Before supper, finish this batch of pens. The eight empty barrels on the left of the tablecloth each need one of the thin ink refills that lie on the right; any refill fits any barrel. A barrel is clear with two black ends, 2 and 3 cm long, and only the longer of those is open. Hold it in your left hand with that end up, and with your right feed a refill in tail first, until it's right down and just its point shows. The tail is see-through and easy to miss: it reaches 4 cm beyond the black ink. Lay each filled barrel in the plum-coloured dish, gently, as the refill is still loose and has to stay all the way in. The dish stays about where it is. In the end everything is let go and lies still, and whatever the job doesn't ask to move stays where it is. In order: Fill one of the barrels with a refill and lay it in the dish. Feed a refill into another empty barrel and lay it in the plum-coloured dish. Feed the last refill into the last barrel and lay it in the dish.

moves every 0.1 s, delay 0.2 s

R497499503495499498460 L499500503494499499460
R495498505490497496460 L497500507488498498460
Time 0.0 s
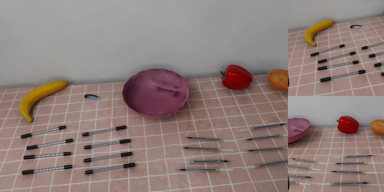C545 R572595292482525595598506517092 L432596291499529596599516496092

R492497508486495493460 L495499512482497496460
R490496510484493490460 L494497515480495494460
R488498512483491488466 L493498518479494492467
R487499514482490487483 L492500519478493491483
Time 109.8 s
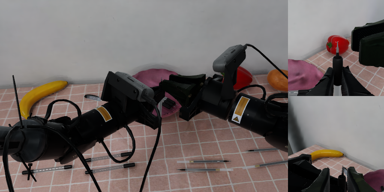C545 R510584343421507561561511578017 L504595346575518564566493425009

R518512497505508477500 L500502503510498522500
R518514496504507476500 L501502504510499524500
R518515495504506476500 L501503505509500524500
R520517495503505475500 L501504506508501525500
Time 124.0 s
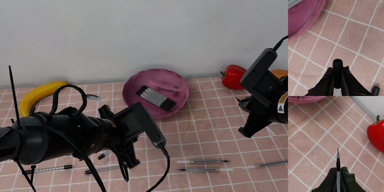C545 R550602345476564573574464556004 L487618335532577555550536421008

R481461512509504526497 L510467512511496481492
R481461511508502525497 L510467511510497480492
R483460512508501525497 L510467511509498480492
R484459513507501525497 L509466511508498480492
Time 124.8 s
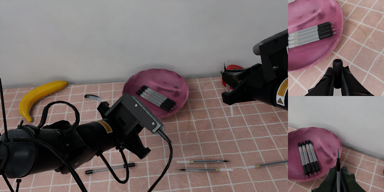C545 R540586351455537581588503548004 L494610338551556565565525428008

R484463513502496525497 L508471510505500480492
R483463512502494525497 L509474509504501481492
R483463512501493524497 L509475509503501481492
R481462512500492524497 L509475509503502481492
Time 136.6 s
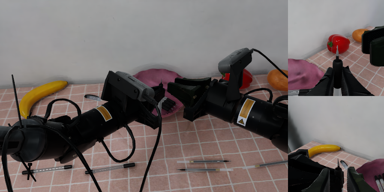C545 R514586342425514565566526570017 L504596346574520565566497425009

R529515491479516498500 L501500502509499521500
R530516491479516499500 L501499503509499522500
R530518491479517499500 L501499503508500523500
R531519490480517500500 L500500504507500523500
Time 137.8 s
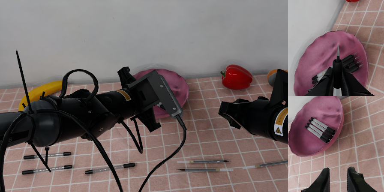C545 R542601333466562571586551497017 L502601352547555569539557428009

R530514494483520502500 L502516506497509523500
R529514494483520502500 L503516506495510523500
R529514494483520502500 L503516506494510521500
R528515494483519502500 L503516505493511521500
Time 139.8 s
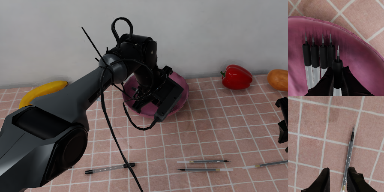C545 R576623326501599511524510404017 L503627367518596521435527429009

R507505494494505501500 L500505497
R507506494493505500500 L500504497
R507507494493506500500 L501504497
R507508494493506500500 L500505497
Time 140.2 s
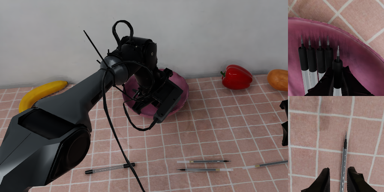C545 R578625325500600505519505402017 L503628367518596520434526429009

R506505495494504500500 L500505496
R504503495496502500500 L500505496
R503501496497501500500 L500505496
R503500496497501500500 L500504496
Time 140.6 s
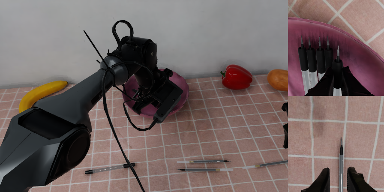C545 R579626325500600501515501401017 L503628367518596519434526429009

R503500496497501500500 L500504496
R502501495497501500500 L500504496
R502501496 L499504497
R501501498 L499503498
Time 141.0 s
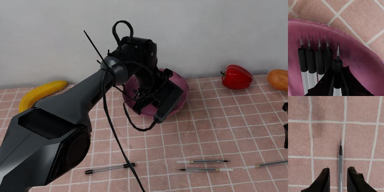C545 R579626325500600500514500401017 L503629366518597519435526429009

hold
hold
hold
hold
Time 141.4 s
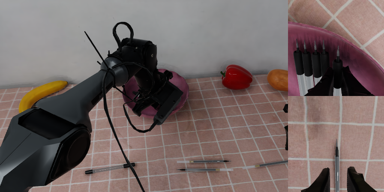C545 R580627324500600499514499401017 L503630366518597518435525429009

L500499500500500500514
L500499500500500500511
L500499500500500500506
hold
hold
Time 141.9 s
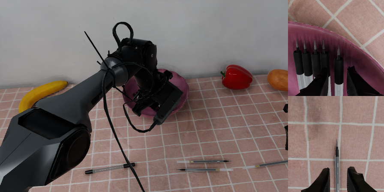C545 R580627324500600499514499401017 L503630366518597518435525429019

hold
L500492500
L499485499
L497476495500496499500
L495469493501491498500
L490468484499484497500
L486472477497479498500
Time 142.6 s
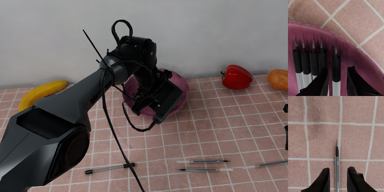C545 R580627324500600499514499401017 L502626364518597517437524427019

L483481471495477499500
L481486468495477500500
L487490478497484500500
L488493477497485500500
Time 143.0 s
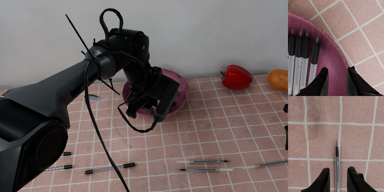C545 R580627324500600499514499401017 L496620354514598513456518412019

L486496472496484501500
L489496476497486501500
L488498474497485502500
L486501471496484502500
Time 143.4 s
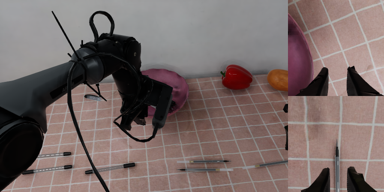C545 R580627324500600499514499401017 L490620345510599508472511405019

L489500475497487502500
L489503476497486502500
L490504478498486503500
L490504479498486503500
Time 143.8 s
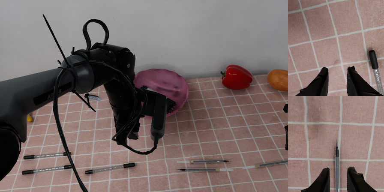C545 R580627324500600499514499401017 L485621335506600503488504401019

L492504483499487503500
L495504487499488502500
L496504490500490502500
L497503492500491502500
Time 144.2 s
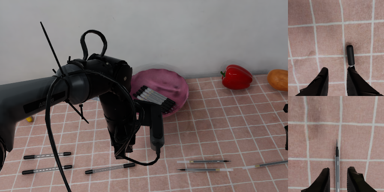C545 R580627324500600499514499401017 L482624328502600499503499400019

L498502494501493501500
L500499497501496501500
L500500498502497501500
L501502498501497501500
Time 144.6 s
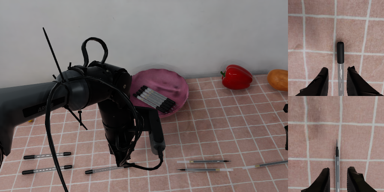C545 R580627324500600499514499401017 L480626326500600497512497401019

L500504497501496501500
L500503498501497501500
L501502499
hold
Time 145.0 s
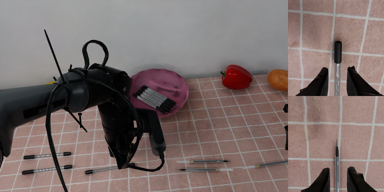C545 R580627324500600499514499401017 L480627325500600497516497401019

hold
hold
hold
hold
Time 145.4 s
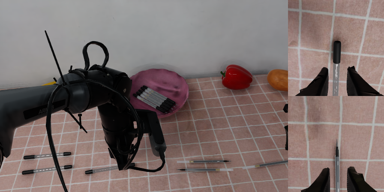C545 R580627324500600499514499401017 L480627325500600497517497401019

hold
hold
hold
hold
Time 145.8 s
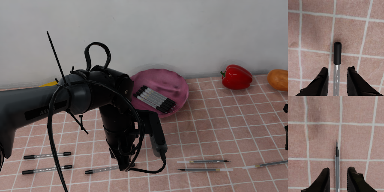C545 R580627324500600499514499401017 L480627325499600498517498401019

R498508499 L501508500500499500500
R497515498 L501515500500498500500
R496520498500501500500 L501519499
R496518498 L501518499499498500500
R497515499 L500516499
R497513499 L500514500
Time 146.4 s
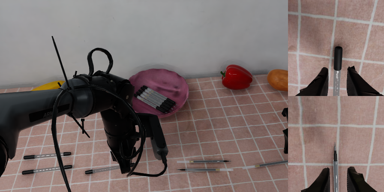C545 R579631323500600498512498401017 L481631325499600498518499402019

R497513499 L500513499
R497512499 L500513499
R497510499 L500511499
R498510498 L500511499
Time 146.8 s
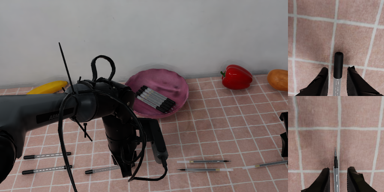C545 R579634324500600498512498401017 L481635325499600499519499402019

R498510498 L500511499
R498508498 L500509499
R498505498 L500506499
R498503498 L500504499
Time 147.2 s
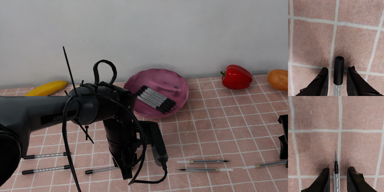C545 R579637324500600498512498401017 L481637325499600499519499402019

R498503498 L500503498
R498502498 L500503498
R498502498 L500503499
R498502499 L500503499
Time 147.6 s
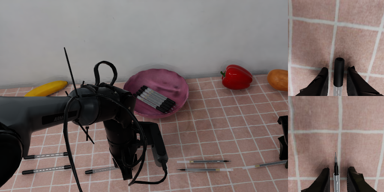C545 R579637324500600498512498401017 L480637325499600499519499402019

R498502499 L500502499
R498502499
R498502498
R499502498
R499502498
R499502498
R499502498500500500483 L500501500500500500480
R499502499500500500483 L500501500500500500480
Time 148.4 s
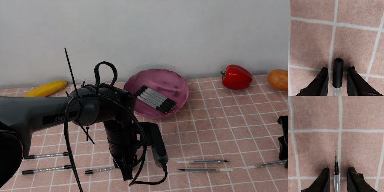C545 R579637324500600499512499401017 L481638325499600498519498402019

R499502495 L500501499500500501492
R500502494 L499501499500500501492
R500501494 L499501499500500501492
R500501495
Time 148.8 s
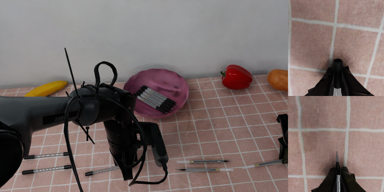C545 R579637325500600502512502401004 L481638325500600498519498402008

R500494495 L500495500503499499492
R500487495 L501489501507498498492
R497478498504498499497 L502484502511497496492
R495468507512495499497 L503480504514495495492
R491462517520492498497 L505476508517495493492
R490460524524489498497 L507473511518495492492
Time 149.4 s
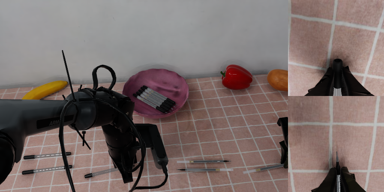C545 R577633321500600500514500401004 L480637323501600505523504403008

R488460528527487497497 L508471512518495490492
R487460528527486497497 L509471512518495490492
R486460528527485497497 L509470512518495489492
R485460528527485497497 L510470513518495488492
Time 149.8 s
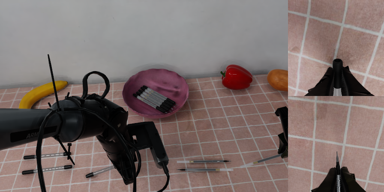C545 R573624324500598521526520405004 L482632325508597521530518406008

R484459529527484497497 L510469513517496487492
R483458529527484498497 L511468513516496486492
R481456529528484498497 L512468513516496486492
R480455529528484498497 L512467514516496485492
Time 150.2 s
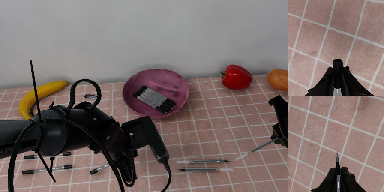C545 R568616329498590543541540418004 L484627327517592536538528412008

R478453529528484499497 L512467514515496485492
R477451529528484500497 L512466513515497484492
R475449529528484500497 L513466513514497484492
R473448529528484500497 L512465514514497483492
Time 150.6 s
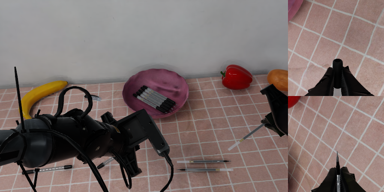C545 R561607335490578562553557437004 L487621330527583549547533418008

R472447528528484500497 L512465514513497483492
R471446527527484500497 L511466514512497483492
R479455521521488501497 L507471512509498487492
R478454521522488501497 L507471512509498486492
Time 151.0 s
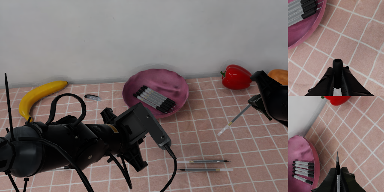C545 R553597341479563575562568461004 L491616333538572558554533423008

R475449524524487501497 L508469512509499485492
R479453521521489501497 L507472510508499487492
R477452522522488501497 L507470510508499486492
R474450523523486501497 L508469510508499485492
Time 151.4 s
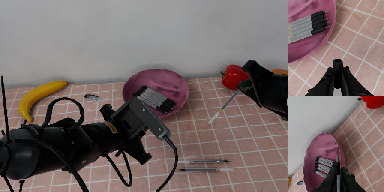C545 R547589346469550581564574479004 L494612335545564562560530426008

R478456520520488501497 L506472509507499487492
R476453520521487501497 L507471509508500486492
R474451521523486502497 L508471510507500484492
R481457517519489502497 L506475509506500488492
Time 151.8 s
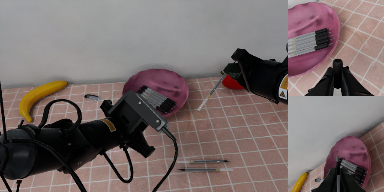C545 R540582350459537583566575499004 L496608337552556565565525428008

R480455517520488502497 L507477509506500487492
R478453518522486501497 L508478509505501485492
R475451519525483502497 L509476510505501482492
R474451517526481502497 L509475510504501481492
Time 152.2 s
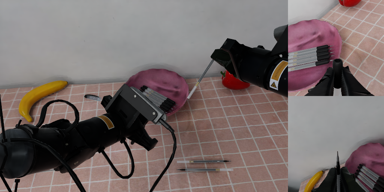C545 R533575356448524582564575518004 L498603340559545567568518429008

R475455513526480502497 L509477509504502481492
R477458511525480502497 L508477509503503481492
R480464507522482502497 L508477509503504481492
R484469505518485501497 L509477509502504481492
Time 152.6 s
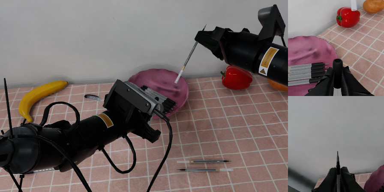C545 R525568361432507573555570545004 L501600342567533567569505428008

R488478499514490501497 L508477509503504485492
R492484496511495501497 L506478508504503489492
R495487494509497501497 L504480507505502493492
R496488495507499502497 L504481506505501494492
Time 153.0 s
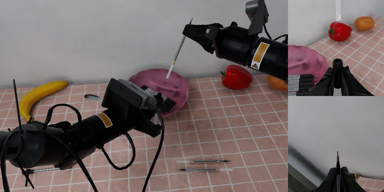C545 R520567362423500564549565558004 L504599344573524564567493426008

R497486496506499502497 L503482506504501496492
R497485497506499502497 L501482505504501497492
R497486496506499502497 L501483505504500497492
R497487496507499502497 L500484505505500498492
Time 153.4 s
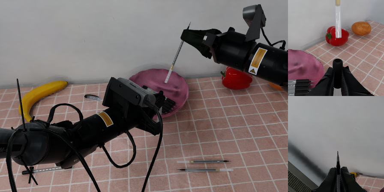C545 R519568361423500564549564559004 L505598344575521563566491425008

R497487496507499502497 L500483505505500498492
R498484497507499503497 L500485504504500498492
R499482499506499503497 L500489502503500499492
R500481500506499503497 L500492501
